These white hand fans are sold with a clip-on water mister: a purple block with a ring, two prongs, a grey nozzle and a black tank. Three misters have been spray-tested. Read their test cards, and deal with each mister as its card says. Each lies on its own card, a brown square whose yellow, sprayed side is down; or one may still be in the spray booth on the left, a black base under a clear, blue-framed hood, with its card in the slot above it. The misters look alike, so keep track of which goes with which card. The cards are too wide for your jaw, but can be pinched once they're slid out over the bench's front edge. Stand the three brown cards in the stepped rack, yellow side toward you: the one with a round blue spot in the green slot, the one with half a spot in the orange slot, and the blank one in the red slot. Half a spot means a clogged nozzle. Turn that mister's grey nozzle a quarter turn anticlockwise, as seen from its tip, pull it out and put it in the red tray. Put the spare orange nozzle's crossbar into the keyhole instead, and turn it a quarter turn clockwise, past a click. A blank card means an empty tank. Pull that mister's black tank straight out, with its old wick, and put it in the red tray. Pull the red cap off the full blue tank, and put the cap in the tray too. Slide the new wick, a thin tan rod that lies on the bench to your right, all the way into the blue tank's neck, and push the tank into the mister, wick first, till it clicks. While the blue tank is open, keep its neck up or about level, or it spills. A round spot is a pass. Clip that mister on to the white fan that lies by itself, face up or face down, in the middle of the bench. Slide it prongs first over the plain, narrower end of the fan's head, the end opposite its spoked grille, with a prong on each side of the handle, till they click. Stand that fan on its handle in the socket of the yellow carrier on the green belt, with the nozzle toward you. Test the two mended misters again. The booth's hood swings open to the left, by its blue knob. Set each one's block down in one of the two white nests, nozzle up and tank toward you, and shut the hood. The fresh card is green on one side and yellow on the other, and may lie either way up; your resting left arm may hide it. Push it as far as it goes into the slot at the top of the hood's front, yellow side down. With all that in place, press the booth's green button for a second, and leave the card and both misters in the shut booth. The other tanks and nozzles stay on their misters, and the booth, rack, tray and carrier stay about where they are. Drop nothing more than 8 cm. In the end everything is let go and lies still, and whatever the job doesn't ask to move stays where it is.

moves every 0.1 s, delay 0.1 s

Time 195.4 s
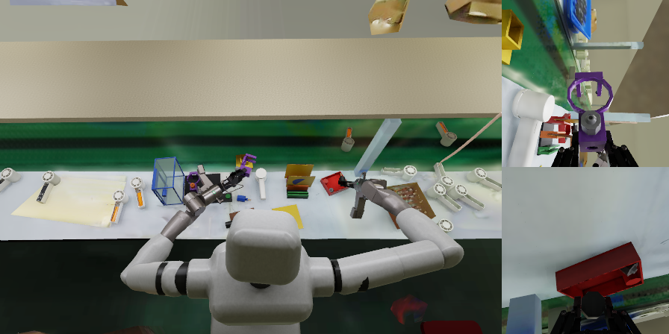C559 R608798406485582556402480502028e632704302 L492771407576510565507401507030e400757295

R500509499
R500509499
R501509499
R501507499
R500504498500500500514
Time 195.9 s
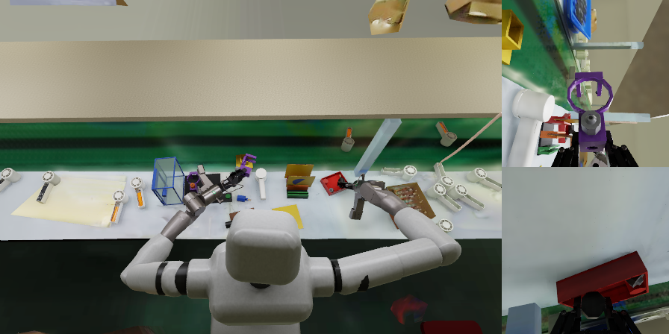C559 R608801407485582556402480501028e631705303 L492771407576510565507401507030e400757295

R500502499500500500513
R500502498500500500510
R501502498
R501502498
R501502498
